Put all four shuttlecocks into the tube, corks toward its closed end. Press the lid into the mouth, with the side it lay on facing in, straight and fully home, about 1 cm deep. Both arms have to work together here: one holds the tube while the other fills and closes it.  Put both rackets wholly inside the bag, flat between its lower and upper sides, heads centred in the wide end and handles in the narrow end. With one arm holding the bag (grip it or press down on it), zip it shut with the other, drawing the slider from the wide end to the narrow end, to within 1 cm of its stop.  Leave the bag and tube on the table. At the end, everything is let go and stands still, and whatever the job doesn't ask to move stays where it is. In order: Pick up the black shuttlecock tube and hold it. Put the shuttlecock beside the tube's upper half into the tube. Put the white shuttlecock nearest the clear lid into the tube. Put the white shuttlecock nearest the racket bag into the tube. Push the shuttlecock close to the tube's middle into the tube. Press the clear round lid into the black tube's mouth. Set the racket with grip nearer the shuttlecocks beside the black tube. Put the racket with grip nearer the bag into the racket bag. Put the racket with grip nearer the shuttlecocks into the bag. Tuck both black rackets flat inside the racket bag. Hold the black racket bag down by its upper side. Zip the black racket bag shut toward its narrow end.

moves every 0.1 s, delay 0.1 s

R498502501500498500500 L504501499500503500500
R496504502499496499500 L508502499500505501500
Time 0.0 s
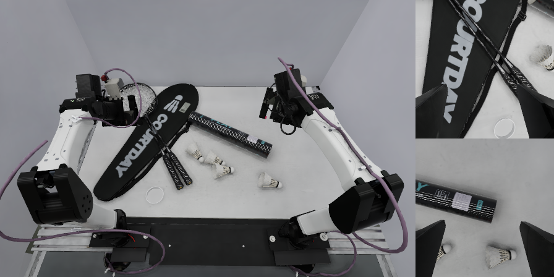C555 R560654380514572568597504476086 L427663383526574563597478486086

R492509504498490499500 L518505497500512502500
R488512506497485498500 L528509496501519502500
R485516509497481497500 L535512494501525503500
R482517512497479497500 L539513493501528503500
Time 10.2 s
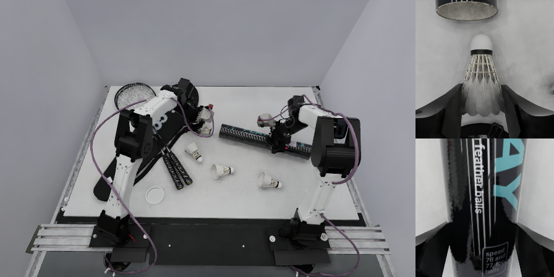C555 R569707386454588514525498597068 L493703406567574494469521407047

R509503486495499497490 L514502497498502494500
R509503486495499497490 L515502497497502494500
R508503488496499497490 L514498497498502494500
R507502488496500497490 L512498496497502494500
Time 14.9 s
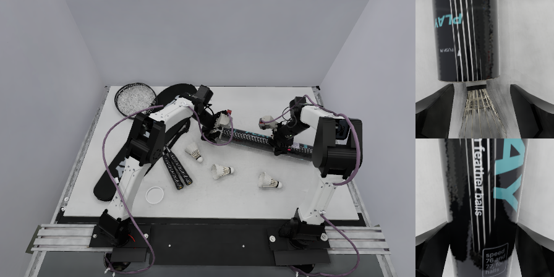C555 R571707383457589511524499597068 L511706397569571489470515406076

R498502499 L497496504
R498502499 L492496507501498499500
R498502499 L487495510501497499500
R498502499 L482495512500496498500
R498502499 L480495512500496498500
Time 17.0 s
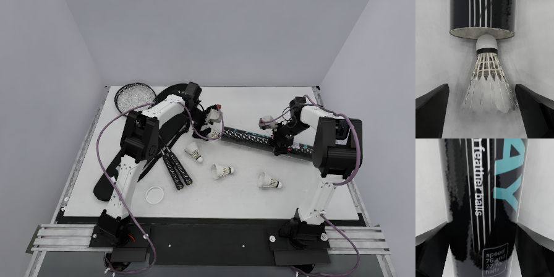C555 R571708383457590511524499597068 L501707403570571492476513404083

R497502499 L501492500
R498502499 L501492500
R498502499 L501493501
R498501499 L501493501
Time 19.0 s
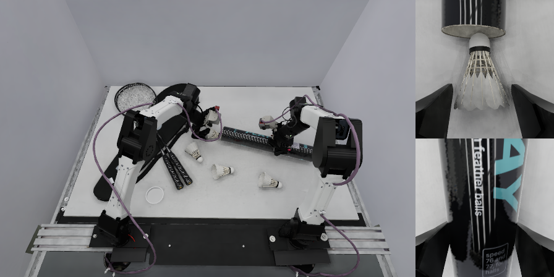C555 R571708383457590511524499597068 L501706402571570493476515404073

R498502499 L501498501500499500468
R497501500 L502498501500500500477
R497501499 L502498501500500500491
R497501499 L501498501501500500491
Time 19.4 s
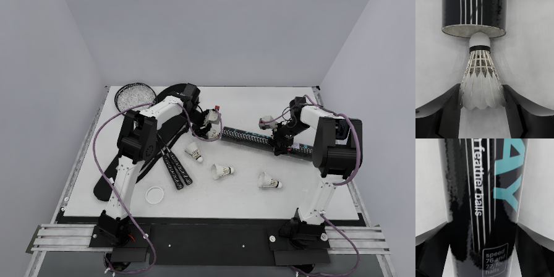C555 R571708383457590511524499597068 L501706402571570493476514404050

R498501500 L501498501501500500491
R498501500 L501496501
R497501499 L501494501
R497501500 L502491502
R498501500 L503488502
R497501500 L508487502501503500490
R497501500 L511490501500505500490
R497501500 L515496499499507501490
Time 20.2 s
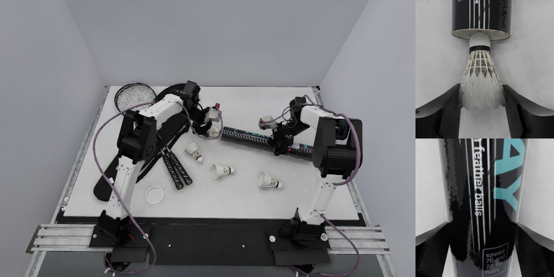C555 R571708383457590511524499597068 L502700404572569495477518404050

R498501500 L518511494497508502490
R497501500 L517526489494507503490
R497501500 L519528489495506502490
R497501500 L518524488496504501490
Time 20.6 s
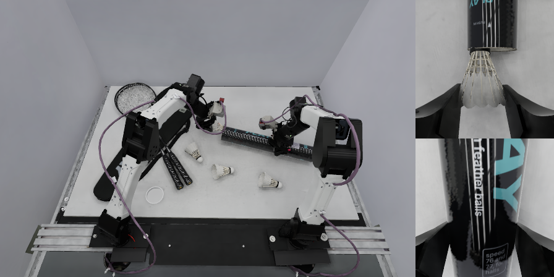C555 R572708383457590511525500597068 L507697404572569492472518406050

R497501500 L516520491497503501490
R497501500 L512520494497502501490
R497501500 L511520495497501501490
R498501500 L511520496
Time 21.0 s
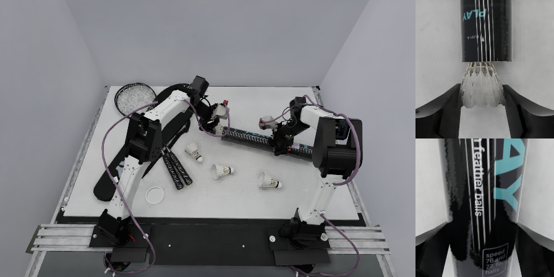C555 R572708383457590511525500597068 L509698402571569491471517406050

R497501500 L510519497
R497501500 L509519498
R497501500 L508519498
R497501500 L508519499499502500530
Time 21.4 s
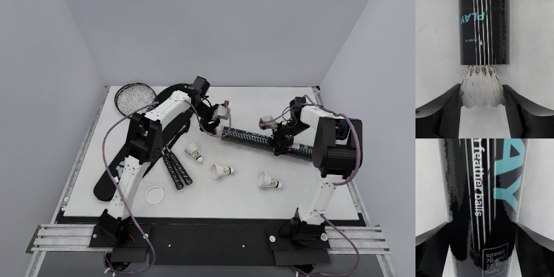C555 R572708383457590511525500597068 L510698401571570490472516405050

R498501500 L508519499499502500530
R497501500 L506517499499502501524
R498501500 L502514499
R498501500 L497507501
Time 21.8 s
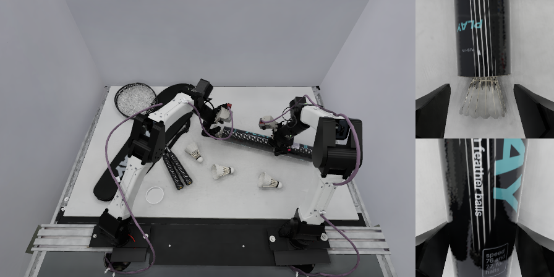C555 R572708383457590511525500597068 L513702401571570488469515406079

R498501500 L496500501
R498501500 L497497501
R498501500 L497494499
R498501500 L496491499
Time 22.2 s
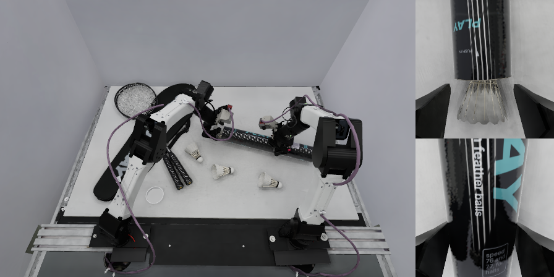C555 R572708383457590511525500597068 L513703401571570488469515406079

R498501500 L492480497499500500507
R498501500 L489469495500500500507
R498501500 L484455492500499500506
R498501500 L480444488
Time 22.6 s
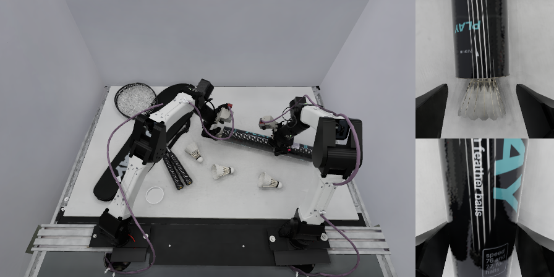C555 R572708383457590511525500597068 L512701400570570487469514406085

R498501500 L482441478500493500500
R498501500 L487442468500489501500
R498501500 L493459457498485502500
R498501500 L499475458498482504500
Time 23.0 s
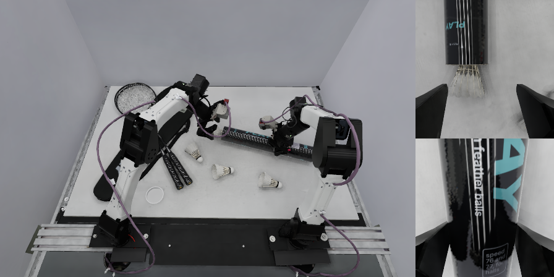C555 R572708383457590511525500597068 L507689393570571488474510404085

R498501500 L505491466499483504500
R498501500 L506500468498481504500
R498501500 L504501471499478503500
R498501500 L501497476500479502500
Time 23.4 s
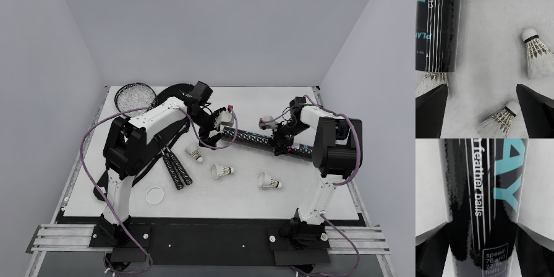C555 R572708383457590511525500597068 L508688376567574493488502401085

R498501500 L503490476501478499500
R498501500 L504487477502478496500
R498501500 L502491479501479497500
R498501500 L502491482501480497500
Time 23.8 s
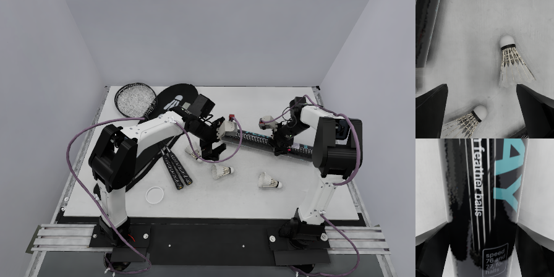C555 R572708383457590511525500597068 L509688366567574500502499400085

R498501500 L504491488502482496500
R498501500 L501494490502483497500
R498501500 L500494492502485497500
R498501500 L500493495503487497500
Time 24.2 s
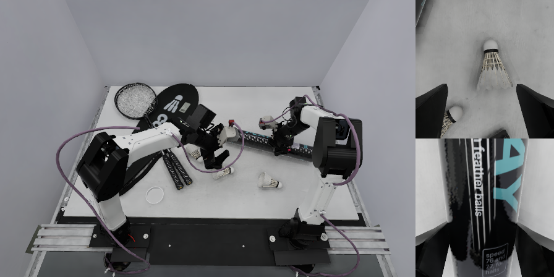C555 R572708383457590511525500597068 L510688358567573507516496401085

R498501500 L499493498503489497500
R498501500 L499493498503490498500
R498501500 L499494498503491498500
R498501500 L499494496504491498500
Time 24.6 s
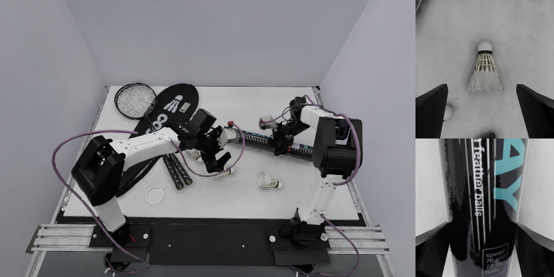C555 R572708383457590511525500597068 L511688356568573511522494403085

R498501500 L498494496504492498500
R498501500 L498493499504493498500
R498501500 L498492503504494498500
R498501500 L497494505504495499500
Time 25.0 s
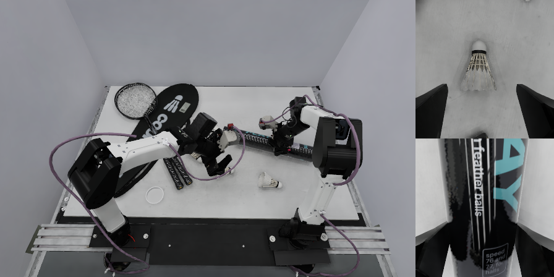C555 R572708383457590511525500597068 L511688353568572513525493403085

R498501500 L497495505504496499500
R498501500 L497495504504496499500
R498501500 L497495504505496499500
R498501500 L497495504504497499500
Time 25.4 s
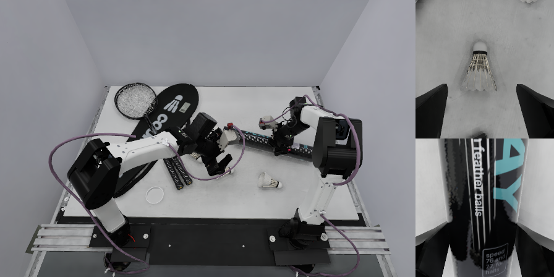C555 R572708383457590511525500597068 L511688354568572514527494404086

R498501500 L499495503503498499500
R498501500 L500497502
R498501500 L500501501
R498501500 L500502499
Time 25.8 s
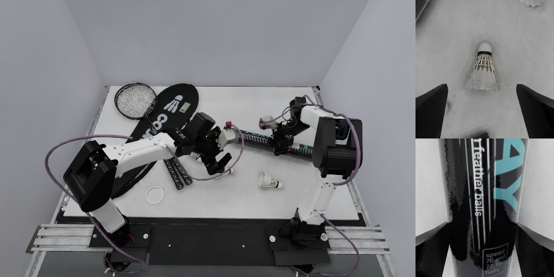C555 R572708383457590511525500597068 L510686355568571518529497404086

R498501500 L500502499
R498501500 L500502499
R498501500
R498501500
R498501500
R498501500
R498501500
R498501500 L501509499
R498501500 L501516498500501501500
R498501500 L502530498
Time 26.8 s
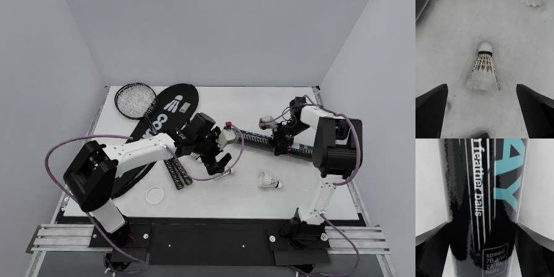C555 R572708383457590511525500597068 L510688355568571518529497404086

R498501500 L504541499500502500500
R498501500 L505536501
R498501500 L504534503
R498501500 L506527505
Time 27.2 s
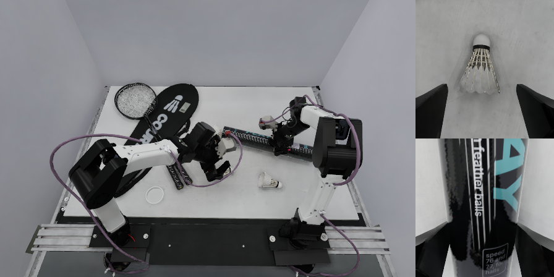C555 R572708383457590511525500597068 L509698353567572517528496404086

R498501500 L507523505502501498500
R498501500 L505524503
R498501500 L504519502
R498501500 L504514502
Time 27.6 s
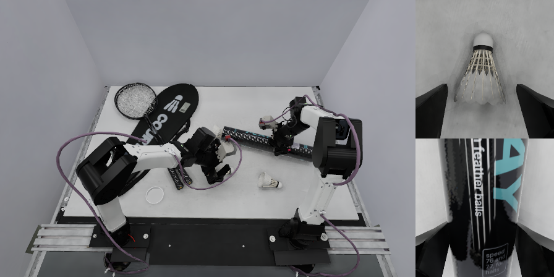C555 R572708383457590511525500597068 L510704353568572517528497404086

R498501500 L503509503
R498501500 L502507502
R498501500 L501507501500501501460
R498501500 L500508500499501501460
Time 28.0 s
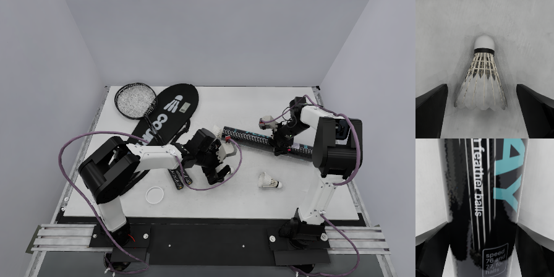C555 R572708383457590511525500597068 L511705354569570518528497404080

R498501500 L500508500499501501466
R498501500 L500508500499501501491
R498501500 L500507499499501501492
R498501500 L499507499499501502492
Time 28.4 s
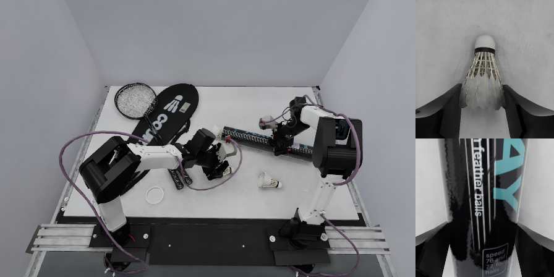C555 R572708383457590511525500597068 L511705354569570518528498404049

R498501500 L498499498
R498501500 L498490498
R498501500 L498470499
R498501500 L498450499
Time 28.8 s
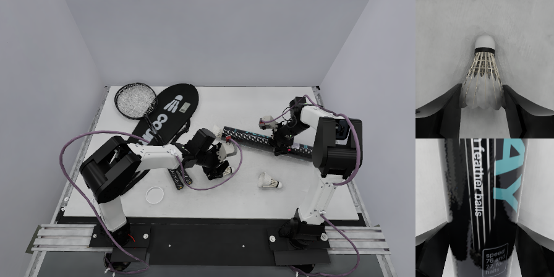C555 R572708383457590511525500597068 L511705354568571517527497404049

R498501500 L493439509501504501490
R498501500 L489433518503507499490
R498501500 L480448527505512500490
R498501500 L471467533504514501490
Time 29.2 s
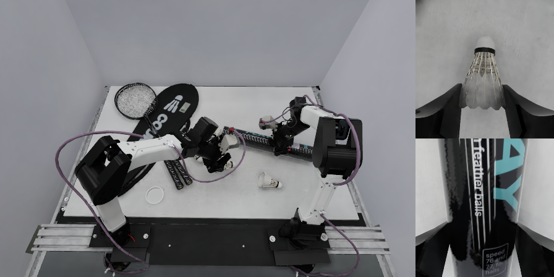C555 R572708383457590511525500597068 L511693358568572515523498403049

R498501500 L468482531503517503490
R498501500 L470492529502519503490
R498501500 L472496528502521503490
R498501500 L472494528503521502490
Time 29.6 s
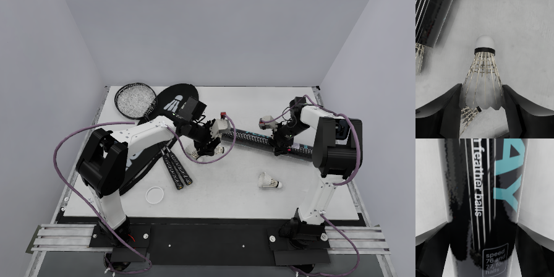C555 R572708383457590511525500597068 L503688371567573510512502401049

R498501500 L480490517503517500490
R498501500 L480488516503516498490
R498501500 L479488517503515496490
R498501500 L476487527504516494490
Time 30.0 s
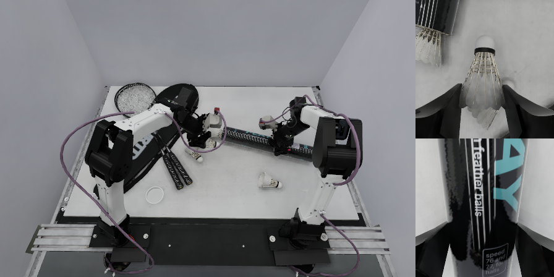C555 R572708383457590511525500597068 L496689380567574501495506400049

R498501500 L479489521503511495490
R498501500 L479489519503512493490
R498501500 L481487517503513491490
R498501500 L479484526504514489490
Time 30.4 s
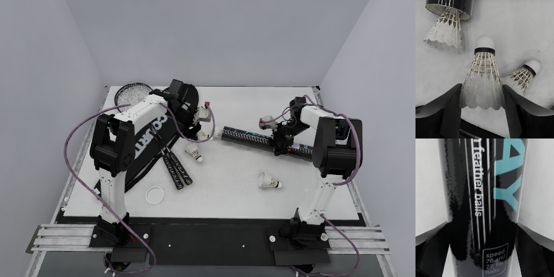C555 R572708383457590511525500597068 L489689390570572497485511402049

R498501500 L481486520503510490490
R498501500 L480489518502510490490
R498501500 L482490516502512490490
R498501500 L486488519503512489490
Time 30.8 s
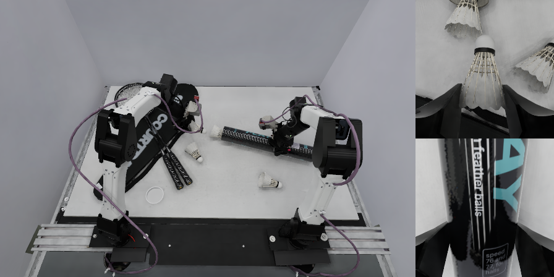C555 R572708383457590511525500597068 L483690401574567495478517404049

R498501500 L492501516502509490490
R498501500 L499511506499507492490
R498501500 L506507499498505494490
R498501500 L512504499499504495490
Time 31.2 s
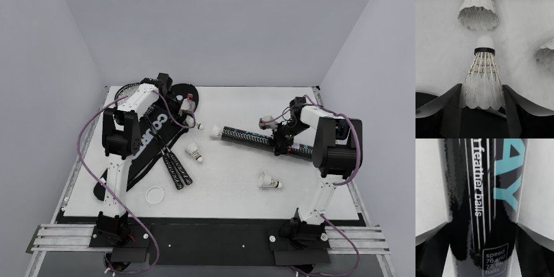C555 R572708383457590511525500597068 L480697408577563491472521406049

R498501500 L513500499499502495490
R498501500 L516498499500501495490
R498501500 L516499499500501495490
R498501500 L514501498499501496490
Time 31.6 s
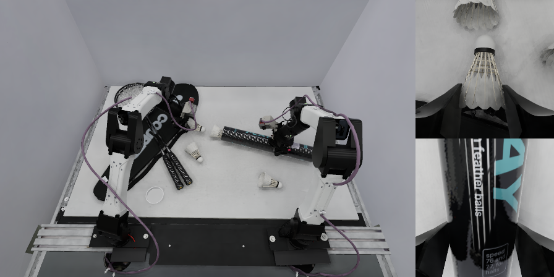C555 R572708383457590511525500597068 L482699408577563491471522407049

R498501500 L511502496497500496490
R498501500 L509502495496499496490
R498501500 L508502494495499497490
R498501500 L509501494495499497490
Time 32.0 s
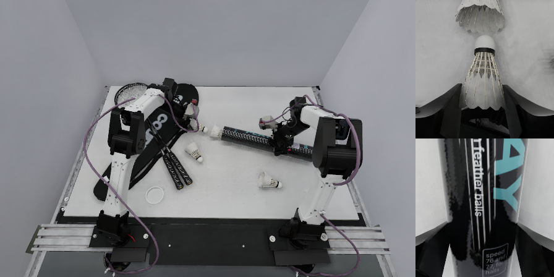C555 R572708383457590511525500597068 L484702409578562492470524408049

R498501500 L510500494495500497490
R498501500 L509499494496500497490
R498501500 L506496494496500497490
R498501500 L505493494496499497490
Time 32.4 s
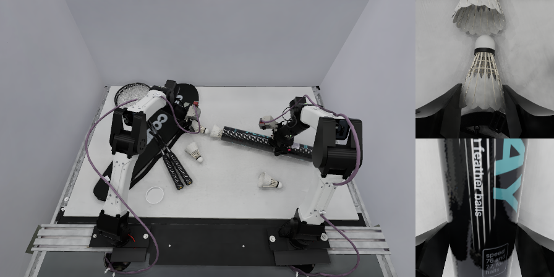C555 R572708383457590511525500597068 L485704409578562491470524407049

R498501500 L504493493496499497490
R498501500 L504493493496499497490
R498501500 L504493492495500497490
R498501500 L503494492496500498490
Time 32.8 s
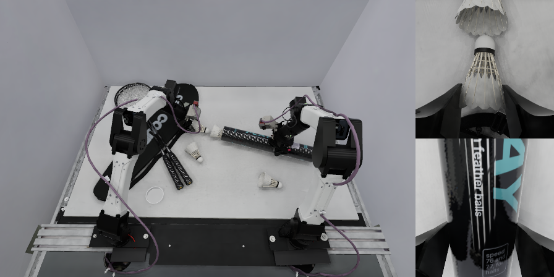C555 R572708383457590511525500597068 L486704410579561491471524407049

R498501500 L502494493496500499490
R498501500 L502494495
R498501500 L501495497
R498501500 L500494500
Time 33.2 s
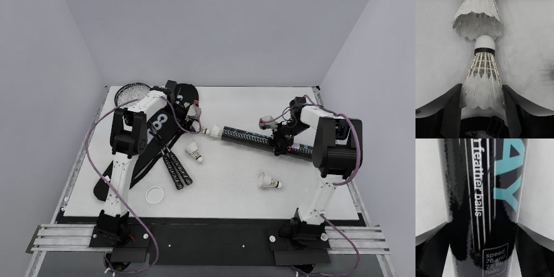C555 R572708383457590511525500597068 L487704408579560489472520406049

R498501500 L500495502
R498501500 L500495503
R498501500 L500495504
R498501500 L500495504
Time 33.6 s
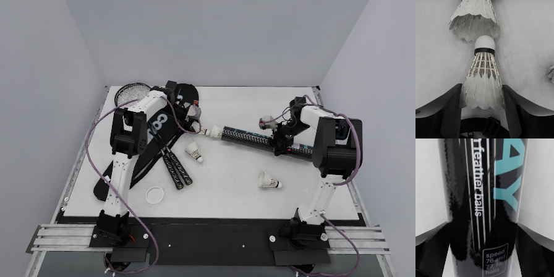C555 R572708383457590511525500597068 L487704407579560488472519406049

R498501500 L500495504
R498501500 L500496503
R498501500 L500497502
R498501500 L499498501
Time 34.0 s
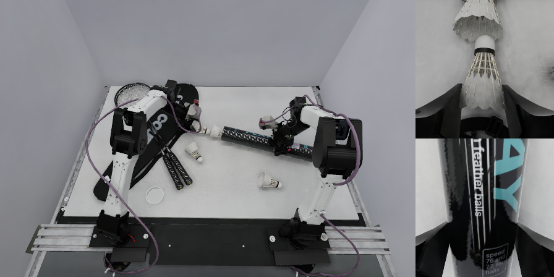C555 R572708383457590511525500597068 L487703408579560489472520406049

R498501500
R498501500 L502499501
R498501500 L506498500
R498501500 L513497500501501500490
R498501500 L521496499
R498501500 L529496498501502500490
R498501500 L532500496
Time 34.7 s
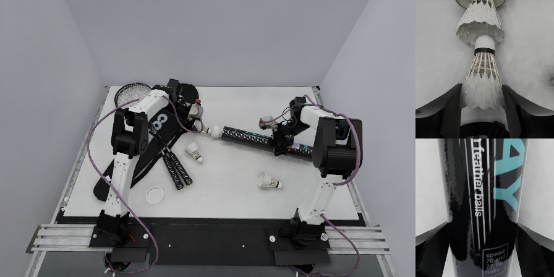C555 R572708383457590511525500597068 L492701407579560488470521407049

R498501500 L532503495
R498501500 L532507494
R498501500 L530508495
R498501500 L529509495
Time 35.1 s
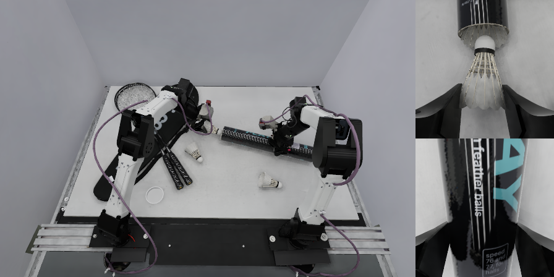C555 R572708383457590511525500597068 L503700404580558486468522408048

R498501500 L524510496499497502490
R498501500 L520510498500497503490
R498501500 L515510500500497503490
R498501500 L511511501501497504490
